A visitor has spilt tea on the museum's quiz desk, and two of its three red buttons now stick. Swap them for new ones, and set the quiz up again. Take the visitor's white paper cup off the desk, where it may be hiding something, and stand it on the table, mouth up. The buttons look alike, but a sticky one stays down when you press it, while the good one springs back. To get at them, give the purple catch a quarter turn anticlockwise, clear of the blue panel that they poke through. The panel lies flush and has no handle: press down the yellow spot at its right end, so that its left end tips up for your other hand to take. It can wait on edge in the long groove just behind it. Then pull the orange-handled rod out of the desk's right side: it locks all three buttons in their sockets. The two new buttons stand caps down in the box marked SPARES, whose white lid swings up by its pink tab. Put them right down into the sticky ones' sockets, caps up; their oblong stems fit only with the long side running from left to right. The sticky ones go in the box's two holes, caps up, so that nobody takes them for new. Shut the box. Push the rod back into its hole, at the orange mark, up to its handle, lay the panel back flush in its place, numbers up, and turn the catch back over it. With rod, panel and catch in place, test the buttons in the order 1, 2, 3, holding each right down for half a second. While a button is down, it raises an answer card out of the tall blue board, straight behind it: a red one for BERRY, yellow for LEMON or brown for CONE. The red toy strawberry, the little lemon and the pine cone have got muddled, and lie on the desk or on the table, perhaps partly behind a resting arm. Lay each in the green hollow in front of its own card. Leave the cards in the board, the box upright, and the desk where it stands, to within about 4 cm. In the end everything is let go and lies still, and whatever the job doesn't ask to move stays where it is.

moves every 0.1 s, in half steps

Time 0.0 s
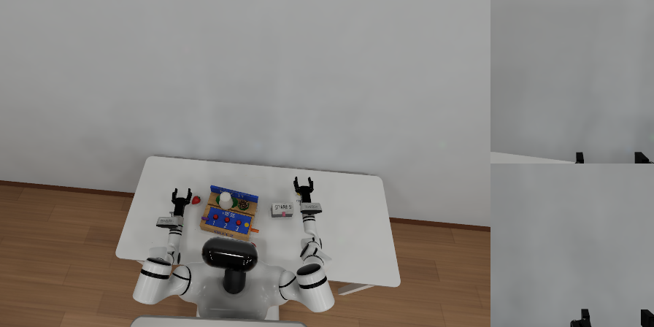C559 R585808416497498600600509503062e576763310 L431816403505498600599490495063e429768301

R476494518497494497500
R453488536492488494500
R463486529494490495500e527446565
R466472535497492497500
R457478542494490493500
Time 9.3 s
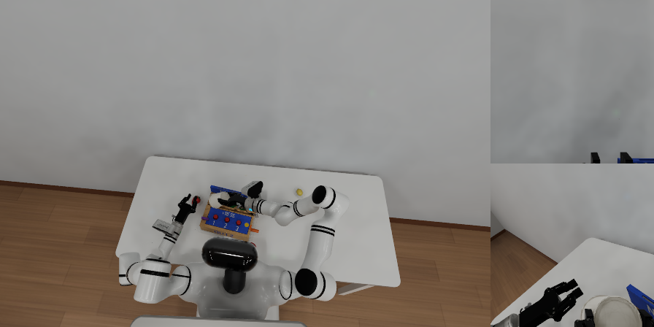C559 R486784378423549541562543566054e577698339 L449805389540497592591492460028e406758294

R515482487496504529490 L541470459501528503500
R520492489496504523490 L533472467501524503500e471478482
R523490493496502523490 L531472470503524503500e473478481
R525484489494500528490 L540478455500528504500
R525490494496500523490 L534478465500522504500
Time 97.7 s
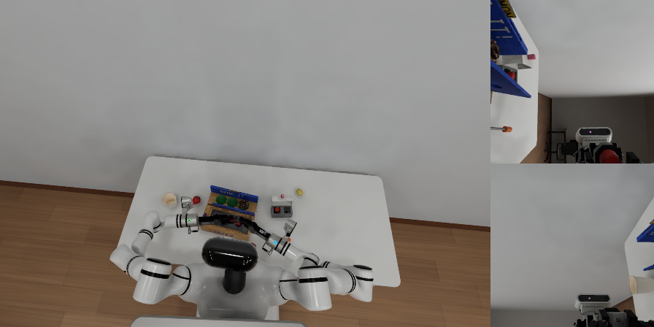C559 R505782351417501555501600500022e610747287 L499782351600500505500400499043e407756302

L518500499
L517500501
L512500499
L505498498
hold
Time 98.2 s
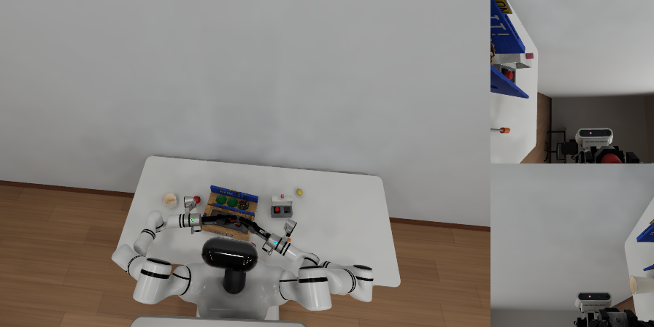C559 R505782351417501555501600500022e610747287 L501782351600499504500400499043e407756302

hold
hold
L500502500498500499480
L500500500498500499480
L500500500500500500487
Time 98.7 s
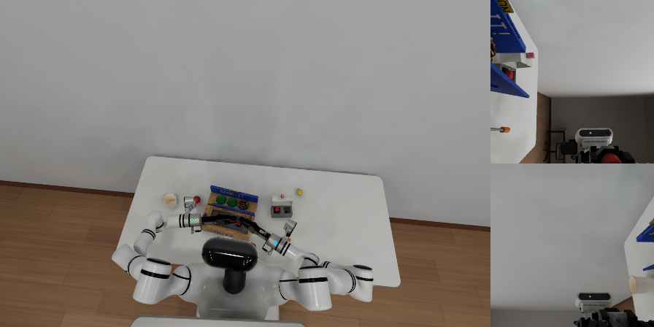C559 R505782351417501555501600500022e610747287 L501782351600499504499400500032e408757302

L500500500500500500492
L500500500500500500491
L500500500500500500491
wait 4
R500500500500500500521
R500500500500500500521
R500500500500500500517
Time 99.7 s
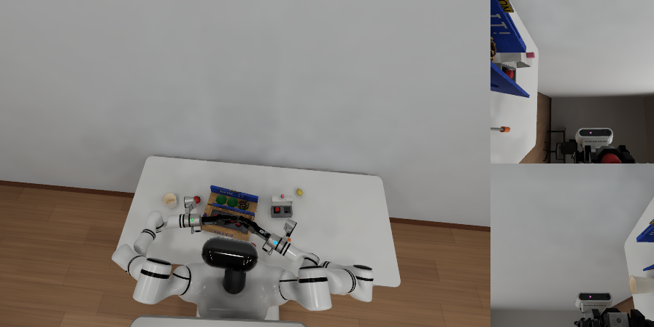C559 R505782351417501555501600500040e610747286 L501782351600499504499400500032e407756302

hold
hold
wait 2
R523500484 L473502501500500504490
R543502469501500498500 L446504504501502507490
R531528470501498483500 L437514513503502521490
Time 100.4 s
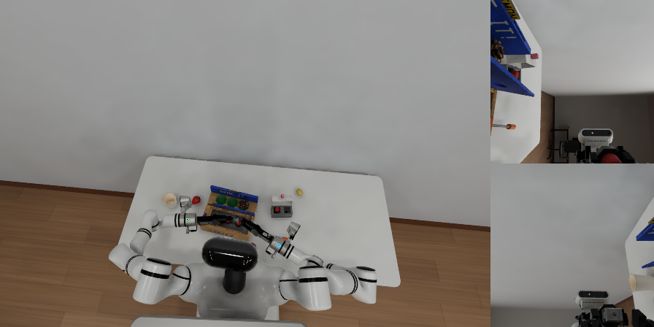C559 R509783348416502554503600501042e612745285 L495783351600504504504400500032e405753303

R505544478502494470500 L444522523505502533490
R481552485503490464500 L449524525508504541490
R472554489504490462500 L448528527507504543490
R467554490504490462500 L450524528510504542490
R466552489503492464500 L449526530510504542490
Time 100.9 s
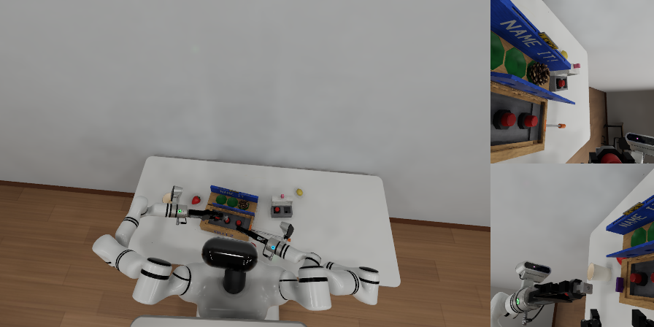C559 R504794345416524549531595507042e613744284 L484789357594533502533406495032e396741306

R466552489501492463500 L450524528508504541490
R464552488501490465500 L449524530508504541490e480426530
R463550490502490466500 L449522530510504542490e485424533
R464550492503490464500 L448518533510504540490
R465542495501490465500 L450518532510506540490
